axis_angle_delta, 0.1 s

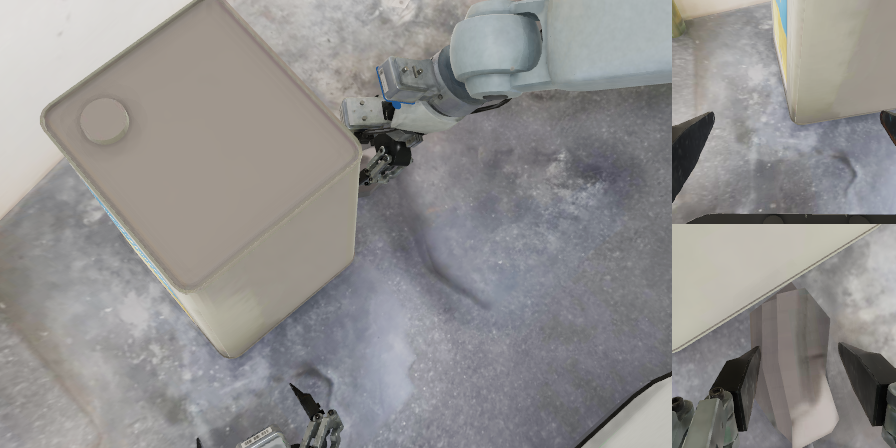R 481 -91 37, 27 45 -85, 87 -50 1, 53. L 291 206 221, 79 -13 -60, -16 -99 0, 101. Camera 155 203 1102, 24 -21 -95, -64 -76 0

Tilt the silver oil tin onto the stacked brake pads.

right position: 0.0 -0.1 0.7; rotation: -0.61 0.40 0.69 0.1; gripper: 5.4
left position: 0.5 0.6 -0.4; rotation: -0.09 -0.30 -0.95 1.5
